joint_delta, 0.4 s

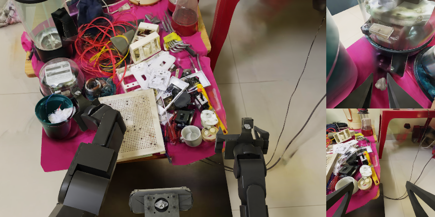R joints 1 5 -3 -112 -5 -1 43, 447 -241 147, 93 -3 -37, -3 -100 0, 99. L joints 45 4 -18 32 27 57 -14, 630 258 15, 55 60 -58, 71 -71 -5, 25. Camera -110 10 1094, 56 -3 -83, -6 -100 0

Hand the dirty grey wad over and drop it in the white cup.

L503500480490530502507502
